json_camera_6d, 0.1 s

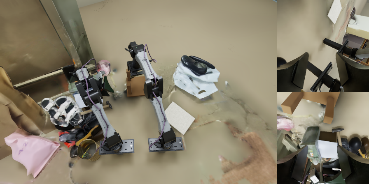R -55 -134 1080, -9 41 91, 26 89 -37, 66. L -197 4 1043, 78 23 58, 62 -38 -69, 62. Camera 1157, 1 -51 -86
{"right": {"position": [-0.055, -0.134, 1.080], "rotation": [0.961, -0.206, 0.186, 0.263, 0.890, -0.373], "gripper": 0.066}, "left": {"position": [-0.197, 0.004, 1.043], "rotation": [-0.064, -0.896, 0.439, 0.616, -0.382, -0.689], "gripper": 0.062}}

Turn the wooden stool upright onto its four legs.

{"right": {"position": [-0.071, -0.111, 1.112], "rotation": [0.992, -0.084, 0.095, 0.119, 0.881, -0.459], "gripper": 0.062}, "left": {"position": [-0.196, 0.006, 1.041], "rotation": [-0.064, -0.890, 0.451, 0.616, -0.390, -0.684], "gripper": 0.061}}
